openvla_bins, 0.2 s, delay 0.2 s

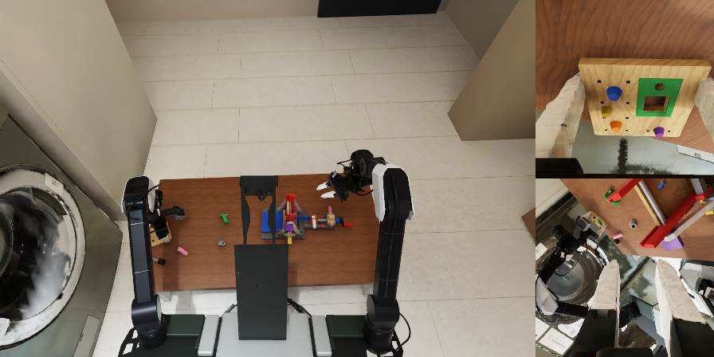R 197 47 1084, -71 29 65, 51 84 19, 26. L -435 222 1266, 2 57 82, 44 74 -52, 83. Camera 1455, -2 -57 -82

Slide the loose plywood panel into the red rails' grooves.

128 128 128 128 128 128 68 147 107 124 140 137 122 107
